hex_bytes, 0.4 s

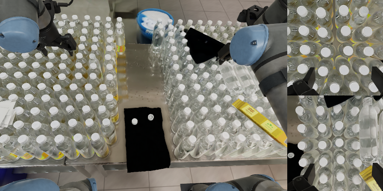R 358 459 457, -1 97 23, 100 0 6, 88. L -288 495 495, -2 98 22, 100 0 7, 87. Camera 864, 6 84 54, 100 -7 0

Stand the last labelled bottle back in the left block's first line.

8008008008008008000065BF5EE63E8018287FE000
